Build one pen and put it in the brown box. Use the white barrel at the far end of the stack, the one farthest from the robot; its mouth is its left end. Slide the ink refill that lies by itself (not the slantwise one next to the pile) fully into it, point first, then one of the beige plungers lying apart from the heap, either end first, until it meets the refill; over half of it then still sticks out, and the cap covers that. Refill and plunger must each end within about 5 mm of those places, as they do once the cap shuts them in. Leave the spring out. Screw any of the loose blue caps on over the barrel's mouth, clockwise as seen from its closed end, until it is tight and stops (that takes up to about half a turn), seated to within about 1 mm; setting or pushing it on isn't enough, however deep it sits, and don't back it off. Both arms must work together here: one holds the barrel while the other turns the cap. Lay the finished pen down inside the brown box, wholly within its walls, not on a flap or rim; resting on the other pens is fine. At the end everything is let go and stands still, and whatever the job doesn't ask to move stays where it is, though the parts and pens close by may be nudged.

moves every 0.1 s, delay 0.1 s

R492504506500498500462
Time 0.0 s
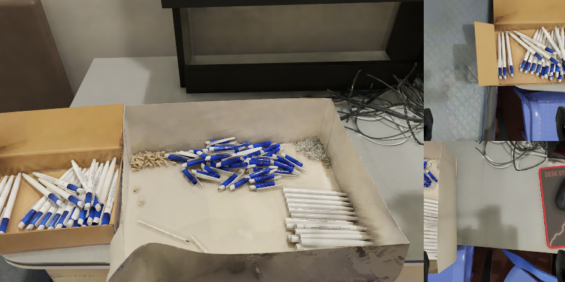C542 R587552336495586551600502505098 L394552326499589546600497508098

R484507512499495500462
R471514519499492500479
R463518523498491500500
R452522524498490501500
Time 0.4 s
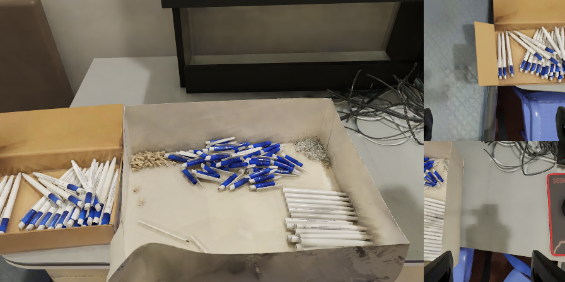C542 R581555340492586550599501513061 L394552326499589546600497508098

R446523525499490501500
R440526521499490500500
R437527518499490500500
R435527513500490500500
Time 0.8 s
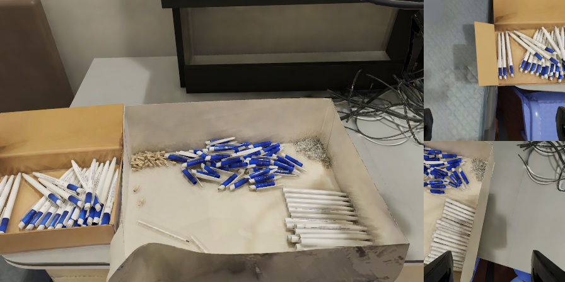C542 R562563347485588545596502529060 L394552326499589546600497508098

R435526509500491501500
R435527503500491500500
R435527499501491500500
R435528492501491500500
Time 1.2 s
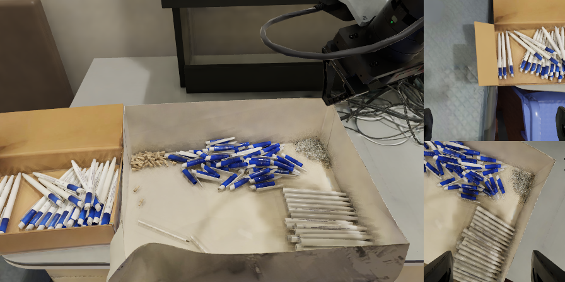C542 R540572349478589541590502543060 L394552326499589546600497508098

R436529488500492500500
R438529483500492500500
R439529479501492500500
R443531475501492500500
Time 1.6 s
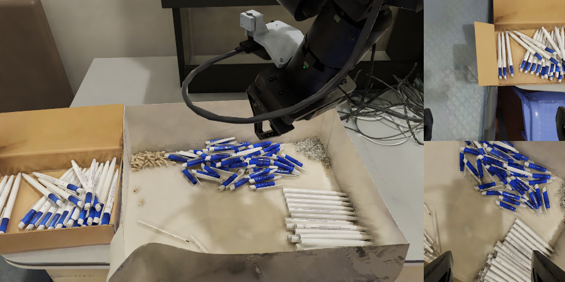C542 R518581344474589537583502555060 L394552326499589546600497508098

R444530473501493500500
R449532477501495501500
R452533482501496501500
R460535490
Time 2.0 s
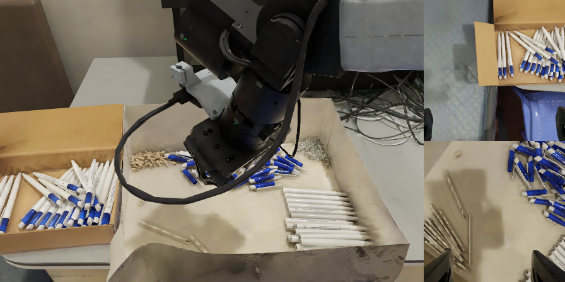C542 R499591335470589533576502565060 L394552326499589546600497508098

R464534497
R471532501
R475529502
R479522503
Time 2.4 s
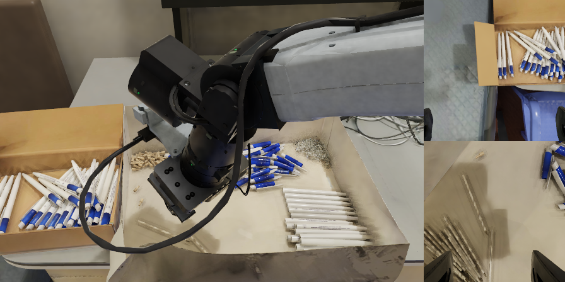C542 R489602333470590532575502566060 L394552326499589546600497508098

R482518502
R488511502
R492504502
R495500502
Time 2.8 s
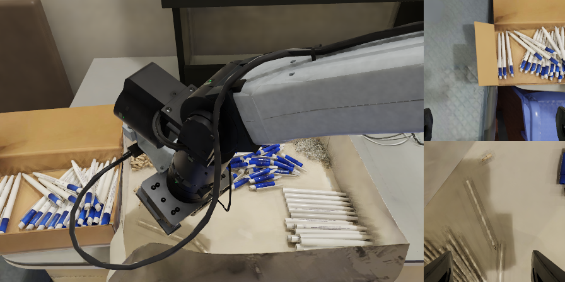C542 R485608334470590533575502566060 L394552326499589546600497508098

R496500501
R497500501
R497501501
R497501500
R497501500
R497501500
R497501500
R497501500
R497500500
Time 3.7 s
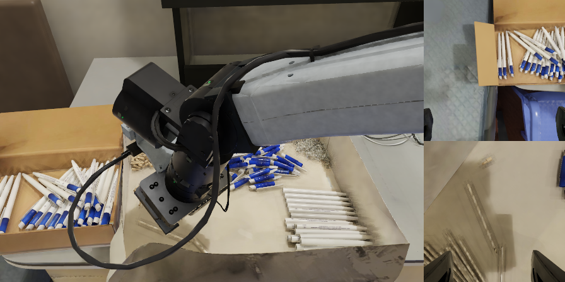C542 R484608334469589533576502565060 L394552326499589546600497508098

R498499501
R498498501
R499498501
R499498501
R494501505500495502468
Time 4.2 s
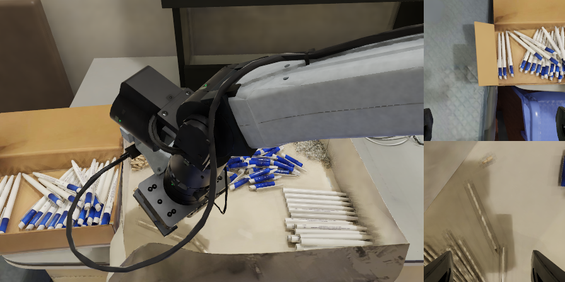C542 R484609334470589534576501565060 L394552326499589546600497508098

R489505508499491505468
R482509513499485509483
R478512516500481512500
R475513520502476516500
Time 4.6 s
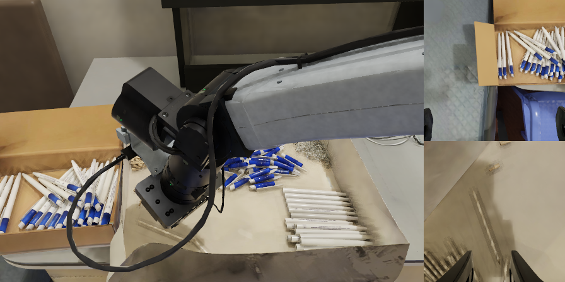C542 R481611336464588532571504570029 L394552326499589546600497508098

R474514519503472518500
R475513517506469519500
R476510516508467520500
R479506513510469520500
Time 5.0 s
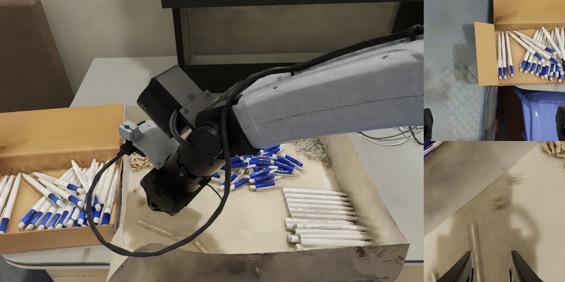C542 R474616345446580525554511583029 L394552326499589546600497508098

R481502511512470520500
R481506508512474518500
R480509507512476517500
R481516503509481513500
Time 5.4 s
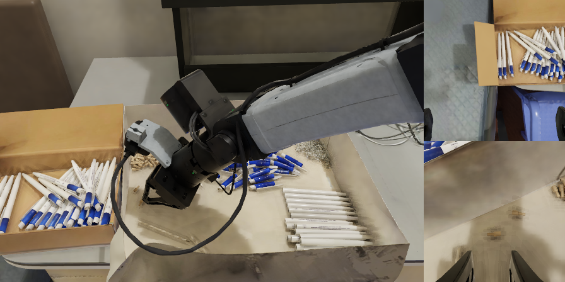C542 R469619351429568518532508595029 L394552326499589546600497508098

R483521501506485510500
R486517499504490508500
R488512500503492507500
R495509499502495504500
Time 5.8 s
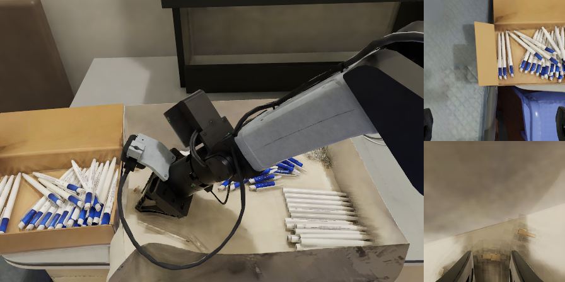C542 R464625352422561513520504598029 L394552326499589546600497508098

R501512498500496502500
R505514497499497500500
R507515496499497500500
R507514494498497499500
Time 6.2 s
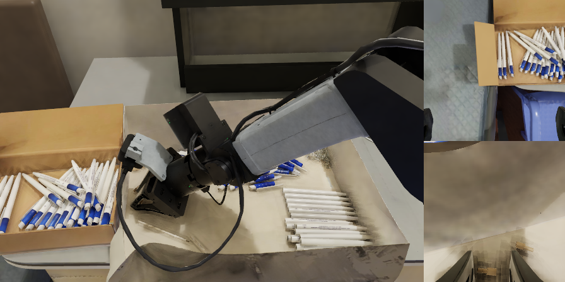C542 R462625353420558514518502598029 L394552326499589546600497508098

R507514494498497498500
R504510494497497498500
R501505494497497498500
R501506494497497498500
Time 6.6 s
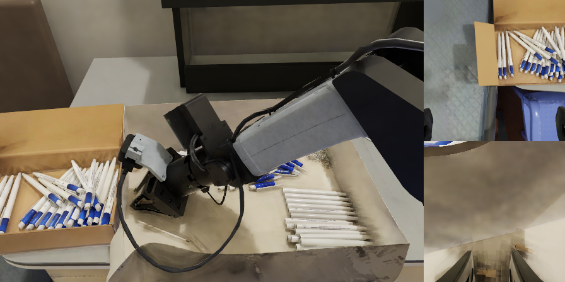C542 R461625354419557514518501598029 L394552326499589546600497508098

R502506496497498498500
R503506496498498499500
R503506497498498499500
R503506496498498499500
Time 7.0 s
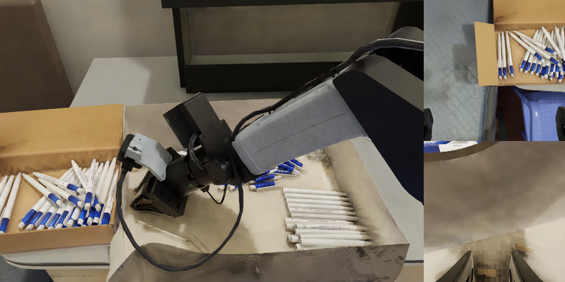C542 R461625354420558514518502598029 L394552326499589546600497508098

R503506497498498499500
R503506497498498499500
R503506496498498499500
R503506496498498499500
R503506497498498499500
R503505497498498499500
R503506496498498499500
R503506496498498499500
R505502498501499498500
R507498499504500497500
R507498499504500497500
R507498498503500498500
R506501498
R505504498500499499500
R505504497
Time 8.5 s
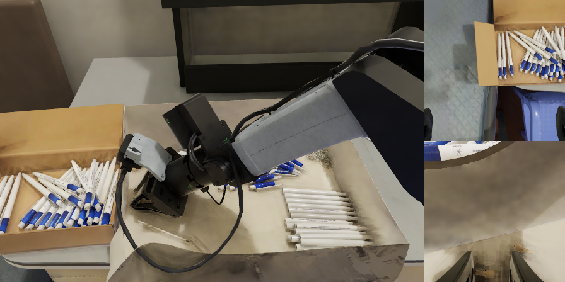C542 R461625354420558515518500598029 L394552326499589546600497508098

R505503497
R505503498
R505504498
R505504498
R505504497
R505504498
R505504497
R505504497
R505504498
R505504498
R505504498
R505504498
R507498494500499497500
R509492491499498496500
R509492491499498496500
R508492491498498497500
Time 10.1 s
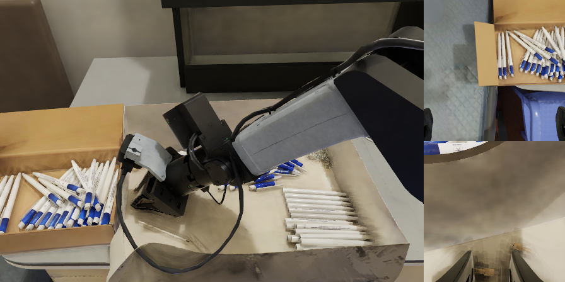C542 R462625354421559515518499598029 L394552326499589546600497508098

R504496494
R502499495
R502503495
R503508495
R503508495
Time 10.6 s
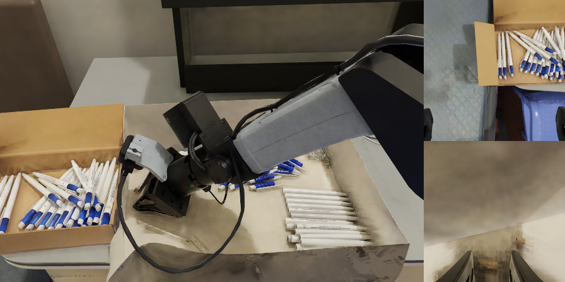C542 R463625353421560514518500598029 L394552326499589546600497508098

R503509494
R503507495
R501504496
R501504496
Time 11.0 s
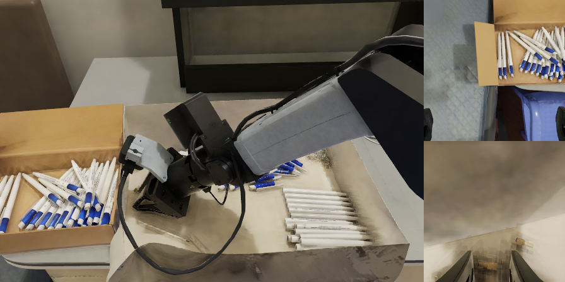C542 R462625353421559515518499598029 L394552326499589546600497508098

R502504496
R502504496
R502504496
R502504496
R502504496
R501504496
R501504496
R502504496
R502504496
R502504496
R502504496
R502504496
R501503498499500499500
R500502500500500500500
R500502500500500500495
R500502500500500500495
R500502501500501500493
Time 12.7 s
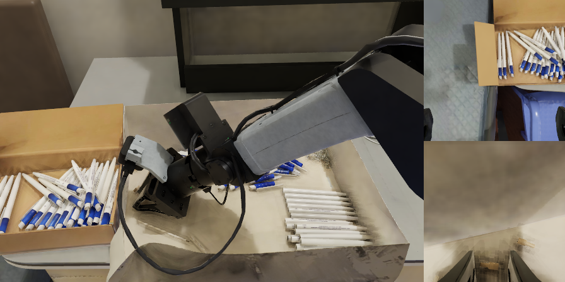C542 R462625353421559514517499599026 L394552326499589546600497508098

R500502502501501500493
R500502503501501500493
R500502503501501500493
R500501504501502500493
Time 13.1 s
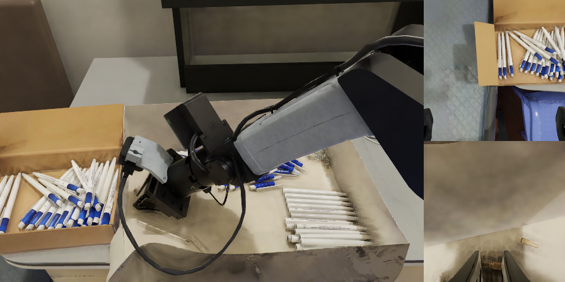C542 R462625352420559513516500599017 L394552326499589546600497508098

R500501504501502500493
R500502504502502500495
R500501504502502500495
R500502504501502500495
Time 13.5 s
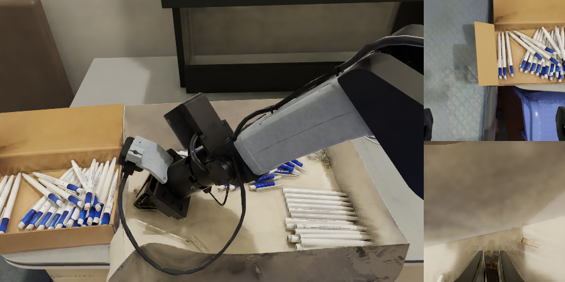C542 R462625352420559512516500599012 L394552326499589546600497508098

R500502504501502500506
R500501504
R500502504
R500502504
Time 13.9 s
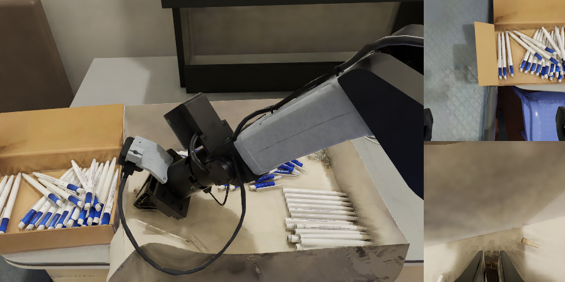C542 R462625352420559513516500599012 L394552326499589546600497508098

R500502504
R500501504
R500501504
R500501504
R500501504
R500501504
R500501504
R500501503
R500501503
R499501502
R499501502
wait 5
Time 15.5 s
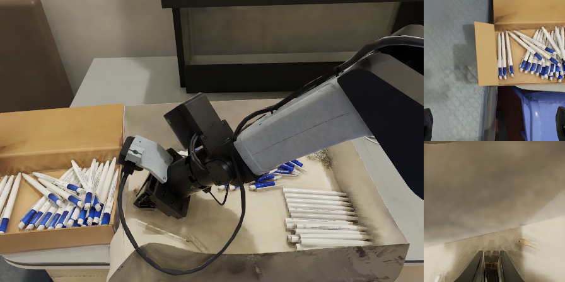C542 R462625353420559514516499599012 L394552326499589546600497508098

hold
hold
hold
hold
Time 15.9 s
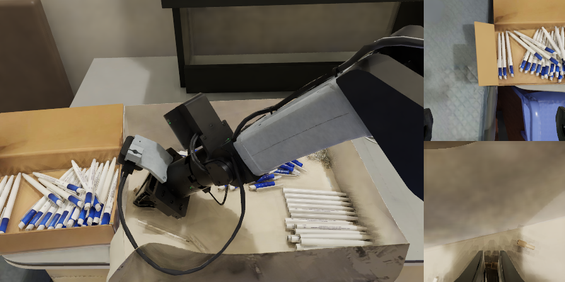C542 R462625353420559514517499599012 L394552326499589546600497508098

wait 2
R502493499
R503484499
R505476499
R506467498
R513468499500509499500
R518468500500517500500
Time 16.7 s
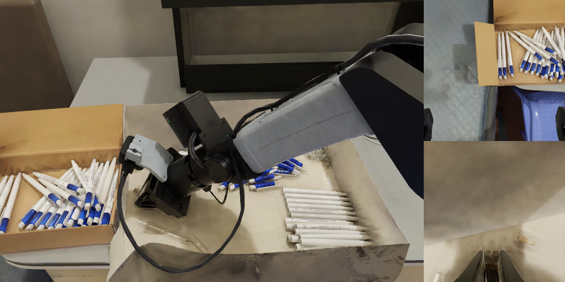C542 R463625353422562514518501598012 L394552326499589546600497508098

R522468503501525501500
R522467506501529503500
R520467508502532504500
R519466509503533505500
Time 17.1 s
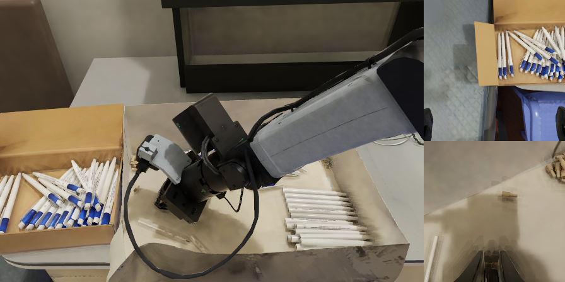C542 R474625351432568528540502591012 L394552326499589546600497508098

R520466510504534506500
R521466511504534506500
R519473511504532507500
R517480512505530507500
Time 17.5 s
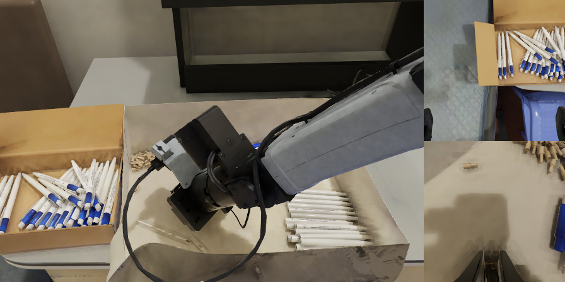C542 R483625351447571546567501575012 L394552326499589546600497508098

R511488509505522507500 L505502504499505501462
R506495507505514507500 L509504508498509502462
R504499505504508505500 L517507515496516503478
R503502503503505504500 L521509519495520504500
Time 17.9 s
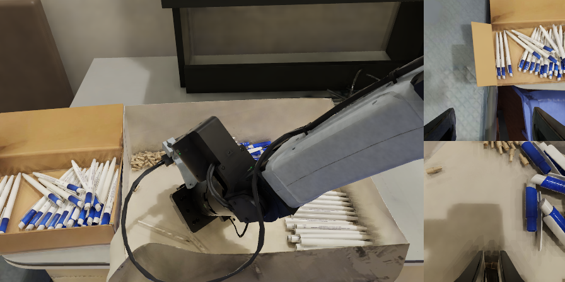C542 R487625352456568558580501560012 L396553327501589545600497504061

R502502502502503503500 L528510522495526505500
R502502499 L532511522495529506500
R503502498500500501514 L537512522495532506500
R503503497500500500514 L539513521494534506500
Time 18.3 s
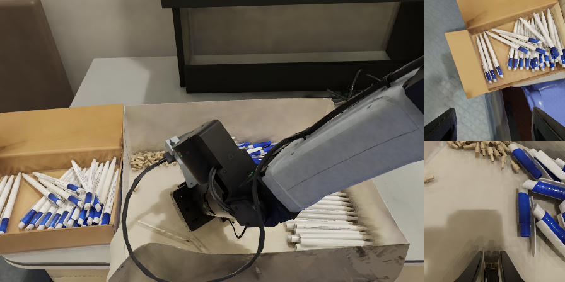C542 R487625354456566561582502557014 L406557334508592538598501478060

R503493496500500500510 L541515518494535506500
R502484496 L543516516494535506500
R502475496 L546517512495535506500
R502465495 L547517510495536505500
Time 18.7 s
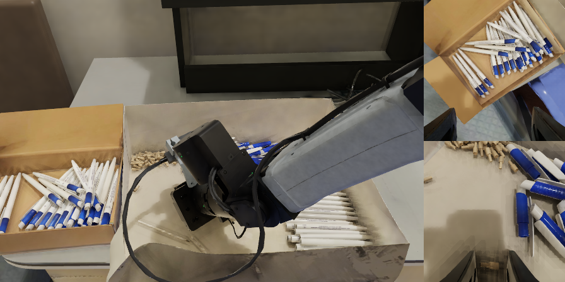C542 R487625354457566562583501556026 L421563341513595529584505446060

R512457491500497498534 L547518507495536505500
R518449488501496497534 L548519505495536505500
R524450496502491491518 L550521501494536504500
R530461503501487485500 L551521499494536504500
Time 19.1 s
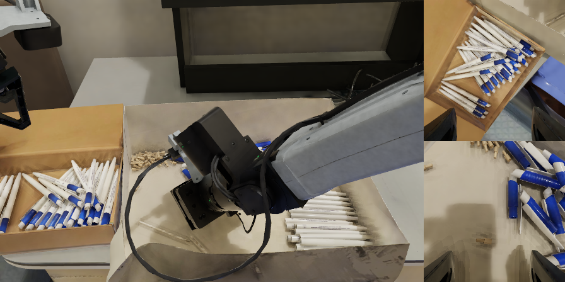C542 R491619350461571558582498558059 L438569344516597519559506420060

R537478512498483479500 L550522496494535504500
R538484516496479476500 L551523493494535503500
R538482513493475477500 L551525488494535503500
R538484509491473477500 L551525486494536503500
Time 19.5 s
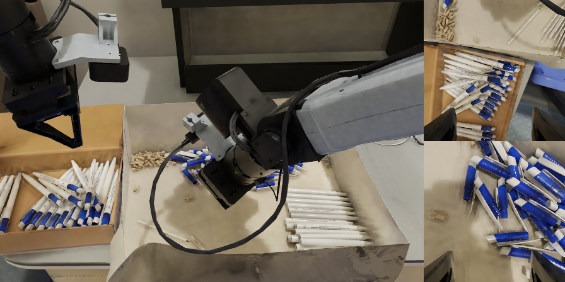C542 R504614356472581551573484566059 L455577343516598509527504404060

R541489503487471478500 L547531486494532504500
R545492497484470478500 L544536487494529506500
R544490491483470482500 L533543491495520507500
R542486488482471485500 L524546496497513509500
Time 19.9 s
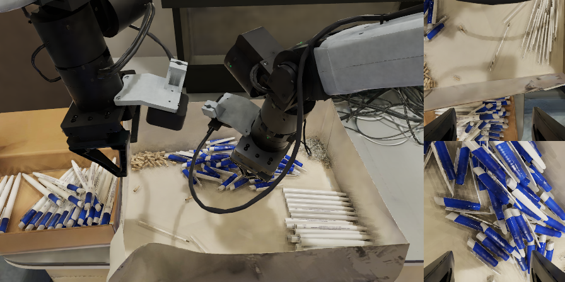C542 R517611362482592535553479582059 L472587338512599499495499400060

R537484484483472490500 L513544499499507509500
R533483483483474493500 L507542499500504510500
R528485481484477496500 L504536499500502509500
R523486482485479498500 L504531499500501508500
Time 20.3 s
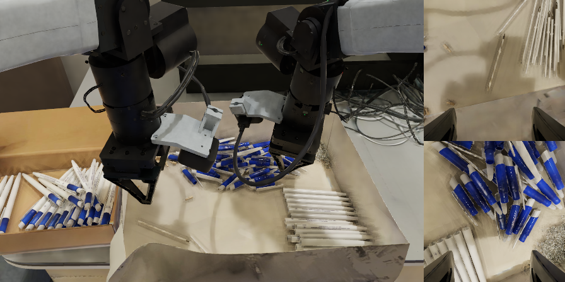C542 R530609361488598517532487594059 L477599337504600498486498401060

R517489482488483500500 L501521499500499505500
R513491484490485501500 L499515497499499504500
R506492487493489503500 L497509496498499503500
R500491491496492504500 L497507496498499503500
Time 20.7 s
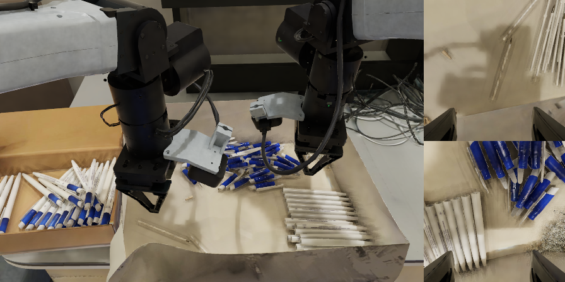C542 R536608358491599504519498598059 L479604338501600501485501401060

R496490493498495504500 L497507494497499503500
R495489495499496504500 L497507494497499503500
R495489496499497504500 L497507493496499503500
R495490497499498505500 L497507493496500502500
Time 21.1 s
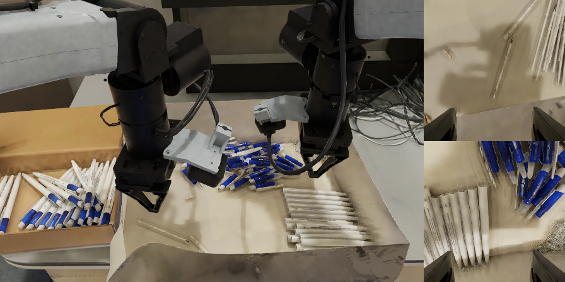C542 R537609357491600501516500599059 L479604338500600501485501401060

R495490496499498505500 L498507493496500502500
R495490496499498504500 L498507494497500502500
R495490496500498504500 L497507493496500502500
R495490496500498504500 L497507493496500502500
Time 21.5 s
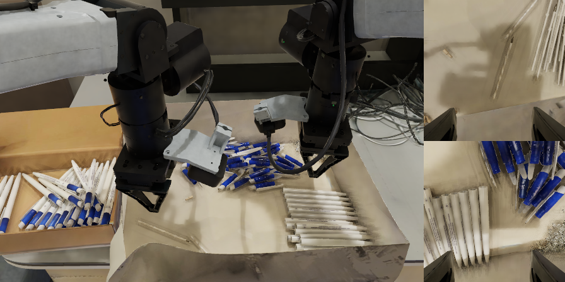C542 R537609357491600501515501599059 L479604338500600501486501401060

R495491497500498504500 L497507493496500503500
R496490497500498504500 L497507493496500503500
R496490497500498504500 L497507493496500503500
R495491497500498504500 L497507493496500502500
R495490497500498504500 L498507494497500502500
R495490497500498504500 L498506494497500502500
R496490497500498504500 L498506494497500502500
R496499497500498504460 L498515494497499506460
R496508498500498504460 L498524494498499509460
R496519497500498504477 L497533494498499513477
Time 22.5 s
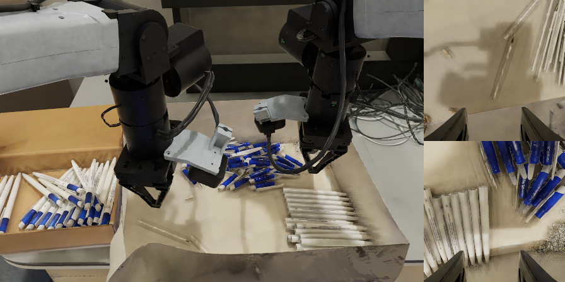C542 R537609358491600501515500599031 L479606338499600501486501401032

R497527497499497504500 L496538494499498515500
R497526498500497504500 L494535495500498515500
R496522500501498505500 L493531496500498514500
R495514501502498505500 L493524497501498512500
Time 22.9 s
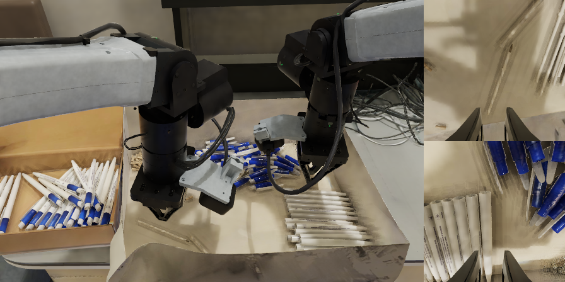C542 R538618356492600499515502599019 L479616337487599501485499401020

R495510501502498505500 L493520498501498510500
R495504501501498505500 L494513498501498507500
R495500499501498505500 L494509497500499505500
R496497498500498504500 L494506496499499504500
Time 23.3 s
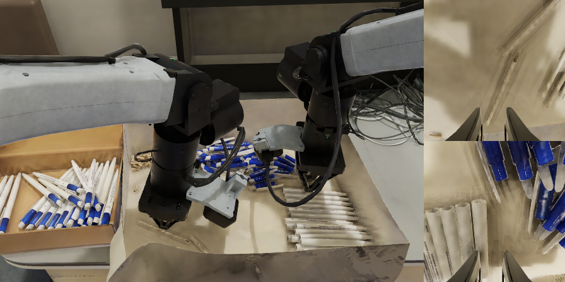C542 R537623357491600500514501599019 L478621337480598503486500401020

R496496496500498504500 L495506495498499504500
R497496496499498504500 L495505495498499504500
R497496496499498504500 L495505494498499503500
R497496495499498504500 L495505494498500503500
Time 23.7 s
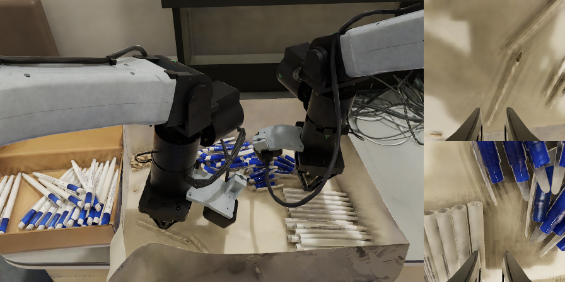C542 R537623358491600501514500599019 L478621337479598504487501401020

R497496495499498504500 L496505494497500503500
R497496495499498504500 L496504494497500503500
R497496495499498504500 L496504495498500503500
R497496495499498504500 L496504495498500503500
R497496495499498504500 L496504495498500503500
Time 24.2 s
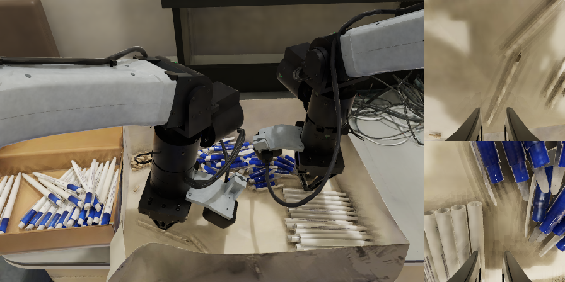C542 R537623357490600501514500599019 L478621337479598504487501401020

R497495496500499503500 L496504495498500503500
R497494498 L496504495498500503500
R497493499 L496504495498500503500
R497492501 L496503495497500502500
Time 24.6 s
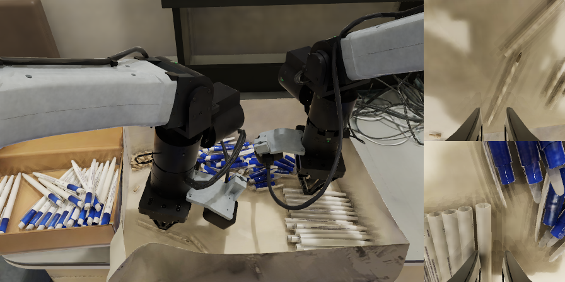C542 R537624356489599499513502599019 L478622337479598504487501401020

R498492501 L496502495498499502500
R498492501 L497501496
R498492501 L497501496
R498492501 L497501497
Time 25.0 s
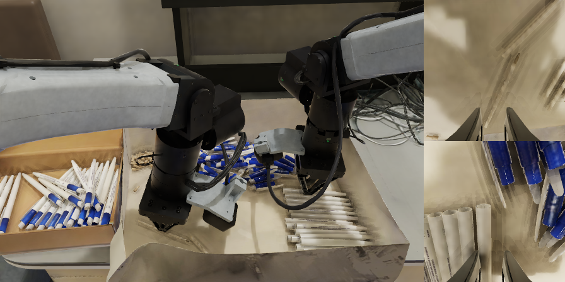C542 R537624356489599499513502599019 L478622337478597503487500401020

R498492501 L497501497
R498492501 L497501497
R498492501 L497501497
R498493501 L497501497
R499496500 L497501497
L498501498
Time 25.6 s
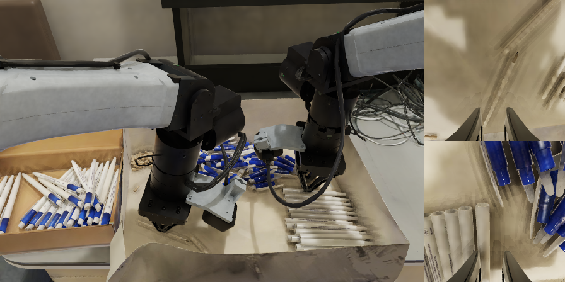C542 R536622357487599501513501599019 L477622336477597503487500401020

L499501498
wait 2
R500504499 L499504499
R500507499 L499507499
R500510500 L499510500
R500511501 L501511502
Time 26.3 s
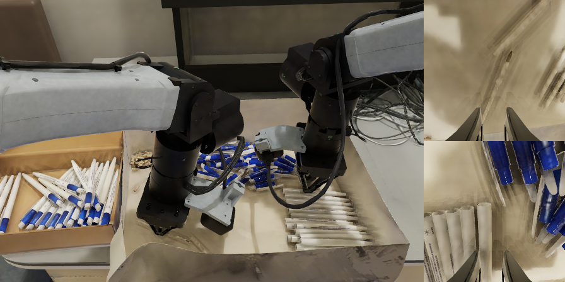C542 R537623356488599500513501599019 L476623335476597501488498401020

R499513502 L502511503
R500515501 L503511504
R500515501 L504511504
R500516501 L504511505
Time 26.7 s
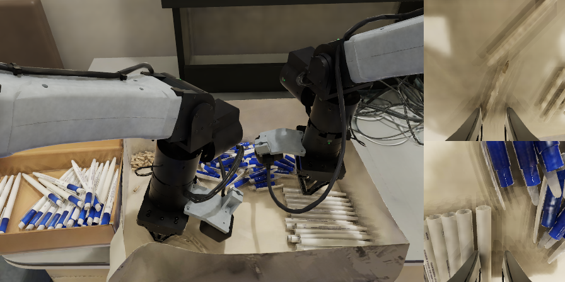C542 R536624356487599502513500599019 L476626335475597500488497401020

R500515500 L505513505
R501516499 L505515504
R501514499 L504513503
R501513498497500499500 L503512504
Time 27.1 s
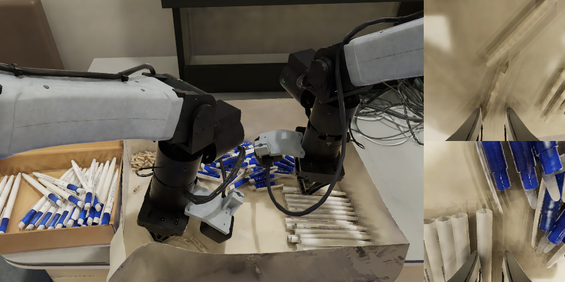C542 R536625357486599503513499599019 L476626335474597501487498401020

R501508499 L502506504
R500503499 L502501504
R500504499497500499500 L502501504
R500504499 L503502505
R500504499 L504502505
R500504499 L504502505
R500504499 L504502505
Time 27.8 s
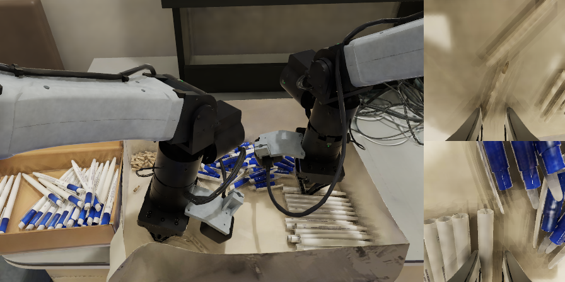C542 R536625357486599503513499599019 L476626335474597502487498401020

R500505499 L503502505
R500506499 L503502505
R500506499 L504502504
R500505499 L504502504
